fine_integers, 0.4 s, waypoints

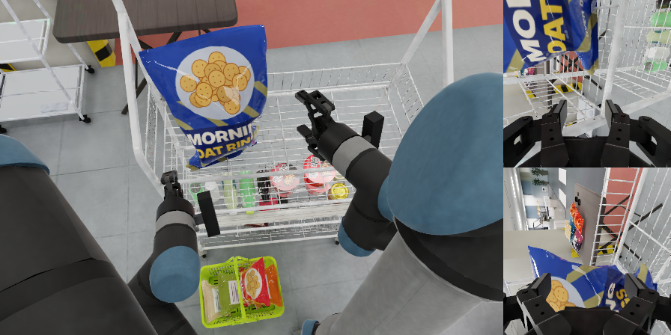R 536 -166 1071, 88 34 -34, -32 -10 -94, 85. L 452 130 959, 80 9 -60, -59 -7 -80, 45. Camera 152 1 1651, 42 -7 -91, -15 -99 1
53586,-16646,107059,-16378,11483,-7821,8476,45165,13041,95881,-17443,15496,-7880,4480

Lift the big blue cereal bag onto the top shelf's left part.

53579,-16638,107052,-16377,11487,-7828,8482,45960,13923,91553,-17369,17772,-7372,4463
